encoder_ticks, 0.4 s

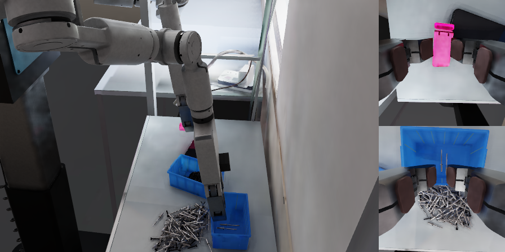R joints 16 93 -29 -75 -75 -63 -115, 573 -153 52, 16 2 -99, 9 -100 0, 28. L joints 10 71 144 94 -70 -119 112, 449 219 52, 17 1 -99, 5 -100 0, 27. Camera 615 -937 830, -12 82 -55, 99 15 0
2224,3103,1721,1193,1194,1331,745,28,2162,2858,3683,3114,1247,691,3321,27

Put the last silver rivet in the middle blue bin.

2258,3036,1821,1118,1251,1211,426,32,2129,2904,3723,3003,1236,770,3608,26
